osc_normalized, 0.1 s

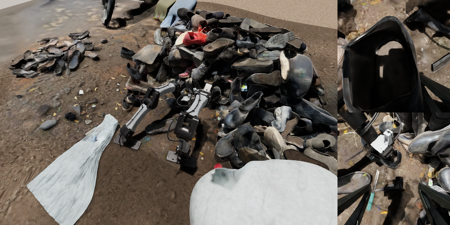R 345 -213 185, 47 22 -86, 47 -88 3, 98. L 444 -120 20, -14 -59 -80, -98 22 1, 89. Camera -414 -250 1008, 60 20 -78, 31 -95 0

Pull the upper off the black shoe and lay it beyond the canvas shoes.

[0.077, -0.004, -0.081, 0.000, -0.037, 0.112, -1.00, -0.002, 0.002, -0.005, 0.004, 0.007, 0.002, -1.00]
